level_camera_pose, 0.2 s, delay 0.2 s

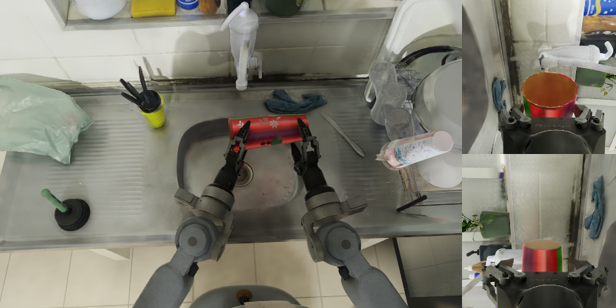R 164 748 404, -21 8 97, 0 100 -9, 102. L 42 748 397, 37 9 92, 0 -99 10, 82. Camera 955, 0 91 41, 100 0 0
R541687351479508597500600491102 L510687349537509592500401510082

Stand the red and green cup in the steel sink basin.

R552687349479511597506599490096 L511687349538510592504401509072
